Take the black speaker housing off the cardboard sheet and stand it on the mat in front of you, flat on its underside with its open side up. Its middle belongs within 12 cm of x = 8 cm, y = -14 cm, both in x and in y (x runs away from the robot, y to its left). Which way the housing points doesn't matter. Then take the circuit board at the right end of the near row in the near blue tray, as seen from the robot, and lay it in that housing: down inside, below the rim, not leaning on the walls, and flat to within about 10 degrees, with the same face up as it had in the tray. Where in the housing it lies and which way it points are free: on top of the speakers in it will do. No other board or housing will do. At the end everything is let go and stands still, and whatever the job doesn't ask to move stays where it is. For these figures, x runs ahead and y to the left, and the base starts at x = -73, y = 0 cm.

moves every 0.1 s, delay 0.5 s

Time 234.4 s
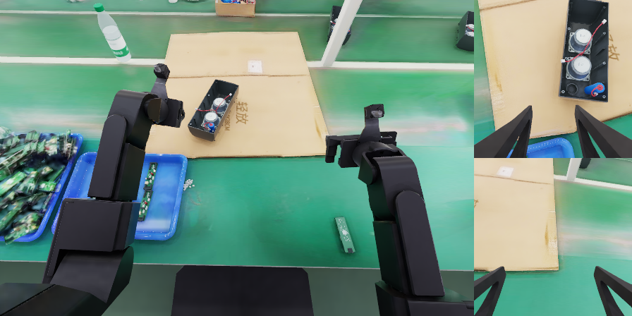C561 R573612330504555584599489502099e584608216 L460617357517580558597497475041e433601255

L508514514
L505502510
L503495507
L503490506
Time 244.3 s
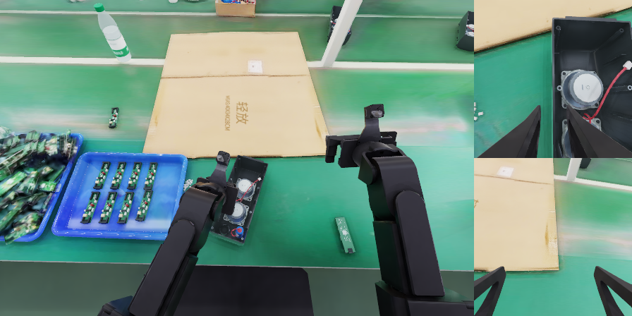C561 R573612330504555584599489502099e584608216 L495637304523581553595494468029e445610210

L431496485499490502507
L432496485499491503505
L434500486499491504507
L441505486499491503505
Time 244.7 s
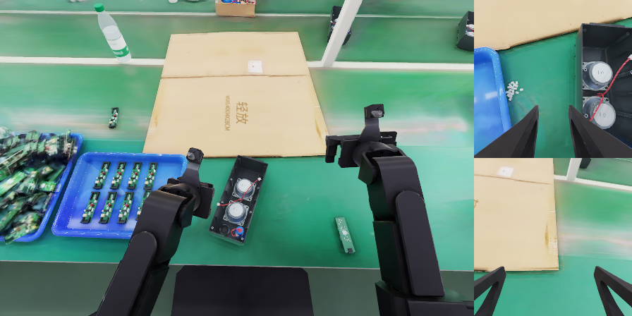C561 R573612330504555584599489502099e584608216 L474628298517582555597496476035e434606202

L461519490499494502500
L475531492498497501500
L490533493497499499500
L494528493497499500500
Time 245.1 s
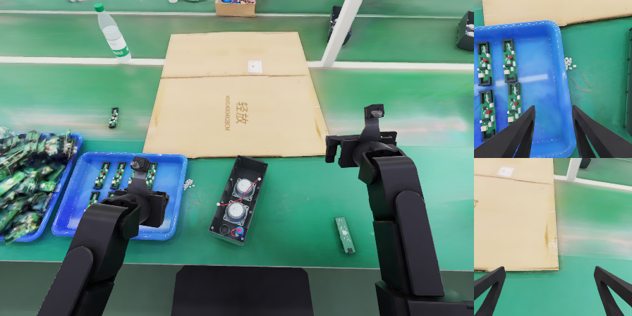C561 R573612330504555584599489502099e584608216 L451628293508583555599498487042e422599193

L497515495
L500507496
L502502497
L502502497
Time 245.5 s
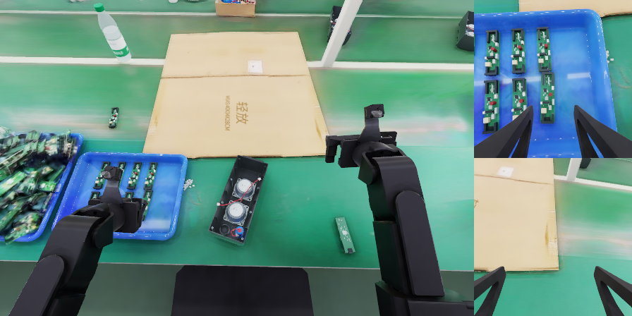C561 R573612330504555584599489502099e584608216 L438636291503583556600501494046e417594188

L501502497
L501502497
L500502497
L500501498
